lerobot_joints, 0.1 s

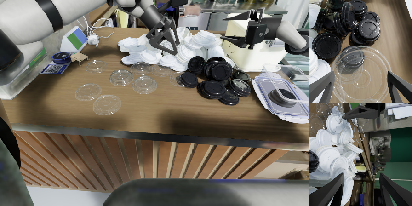R joints -38 70 -26 -105 -4 -40 -18, 568 -158 194, 52 84 -18, 22 8 97, 48. L joints -71 36 -48 -88 33 26 -79, 536 -3 148, -17 -69 -70, -98 19 6, 72. Torso joints 697. Base. Camera 64 62 373, 70 0 -72, 1 -100 1
{"right_j1.pos": -37.9, "right_j2.pos": 69.9, "right_j3.pos": -25.7, "right_j4.pos": -104.9, "right_j5.pos": -3.7, "right_j6.pos": -40.4, "right_j7.pos": -17.9, "right_grip.pos": 53, "left_j1.pos": -70.6, "left_j2.pos": 36.3, "left_j3.pos": -47.8, "left_j4.pos": -87.5, "left_j5.pos": 33.3, "left_j6.pos": 26.3, "left_j7.pos": -78.6, "left_grip.pos": 80, "t1.pos": 697.2, "forward.pos": 0.0, "left.pos": 0.0, "turn_left.pos": 0.0}

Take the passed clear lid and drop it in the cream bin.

{"right_j1.pos": -37.4, "right_j2.pos": 65.7, "right_j3.pos": -24.3, "right_j4.pos": -103.5, "right_j5.pos": -10.6, "right_j6.pos": -46.4, "right_j7.pos": -17.5, "right_grip.pos": 53, "left_j1.pos": -70.8, "left_j2.pos": 30.8, "left_j3.pos": -46.1, "left_j4.pos": -82.3, "left_j5.pos": 32.1, "left_j6.pos": 26.7, "left_j7.pos": -79.2, "left_grip.pos": 78, "t1.pos": 697.2, "forward.pos": 0.0, "left.pos": 0.0, "turn_left.pos": 0.0}
